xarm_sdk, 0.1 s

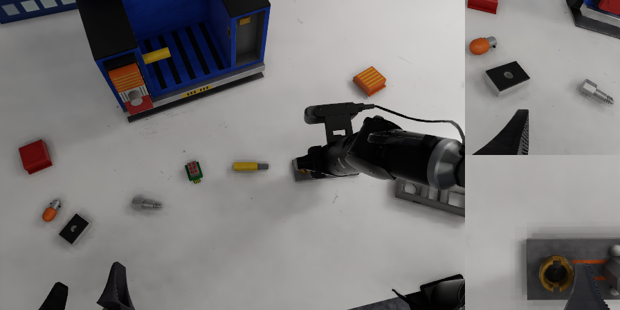R 285 -162 37, 27 -2 -96, -11 -99 -1, 40. L 166 265 114, 90 -15 -41, 1 -93 36, 100. Camera 91 66 683, 36 -9 -93, -24 -97 0
right.set_servo_cartesian([284.6, -162.2, 37.1, -179.5, -15.7, -6.6])
right.set_gripper_position(341)
left.set_servo_cartesian([166.1, 264.5, 114.4, 138.8, -56.7, 36.8])
left.set_gripper_position(850)

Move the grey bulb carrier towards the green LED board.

right.set_servo_cartesian([283.9, -166.7, 27.0, -180.1, -15.1, -7.0])
right.set_gripper_position(333)
